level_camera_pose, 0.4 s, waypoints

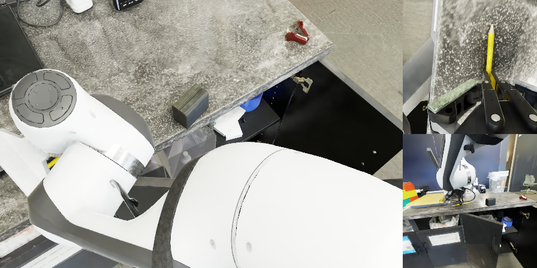R -255 664 313, -24 93 26, -65 -36 67, 7. Camera 679, 0 89 46, 100 0 0
R436666328476593526435464567007

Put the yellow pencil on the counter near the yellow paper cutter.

R436665328476593526435464567034
